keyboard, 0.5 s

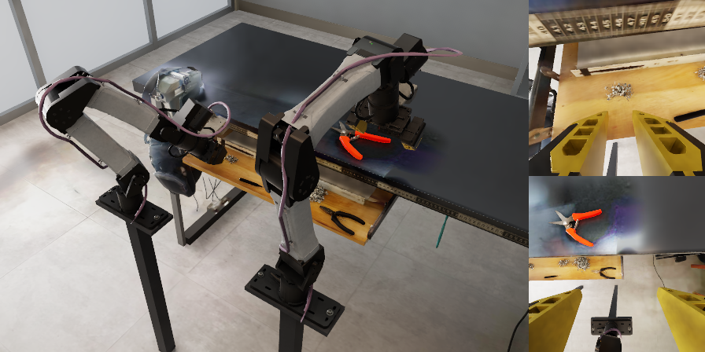R 258 579 847, 24 90 36, 82 0 -57, 94. L -135 823 1111, 46 71 54, 76 0 -65, 29. Camera 872, 0 63 78, 100 0 0

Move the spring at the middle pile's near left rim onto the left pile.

-
